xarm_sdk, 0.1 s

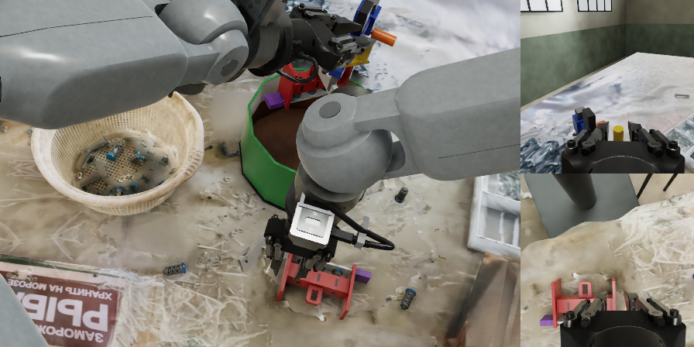R 368 12 63, -2 0 -100, 34 94 0, 27. L 608 -80 293, 47 -82 -34, -87 -49 0, 30. Camera 9 197 851, 55 -17 -82, -9 -99 14
right.set_servo_cartesian([368.3, 11.8, 62.9, -179.9, -0.9, 160.3])
right.set_gripper_position(256)
left.set_servo_cartesian([608.0, -80.0, 292.6, -179.5, -69.9, -60.8])
left.set_gripper_position(282)

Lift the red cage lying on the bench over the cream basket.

right.set_servo_cartesian([367.8, 10.1, 48.3, -179.9, -1.1, 160.4])
right.set_gripper_position(255)
left.set_servo_cartesian([608.3, -79.9, 292.4, -179.5, -69.9, -60.8])
left.set_gripper_position(289)
